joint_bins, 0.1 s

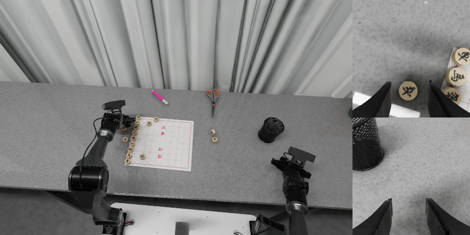R joints -22 55 -27 -1 18 -1, 256 -414 78, 70 -29 -65, -38 -93 1, 36. L joints 2 93 -69 8 40 -20, 412 338 60, 47 13 -87, 26 -96 0, 36. Camera -116 43 905, 56 3 -82, 6 -100 0

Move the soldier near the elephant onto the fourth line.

128 128 128 128 128 128 91 128 128 128 128 128 129 93
